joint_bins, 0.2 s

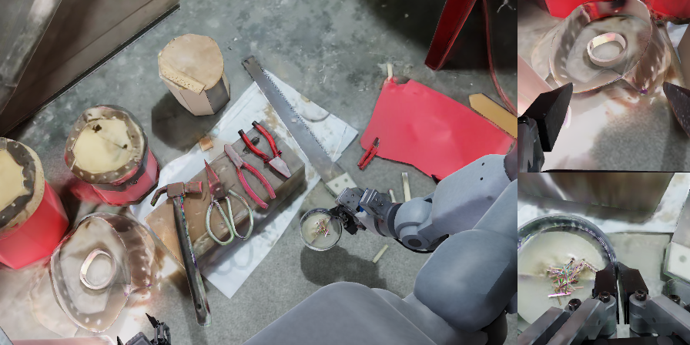R joints -11 16 -97 104 70 14 21, 281 -318 112, 52 22 -82, 39 -92 0, 4. L joints 87 -41 16 -118 -43 -5 -55, 309 212 197, 79 7 -60, 9 -100 0, 74. Camera 88 35 1452, 27 -19 -95, -57 -82 0

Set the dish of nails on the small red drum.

139 119 132 144 130 110 131 0 128 128 128 128 128 128 128 188
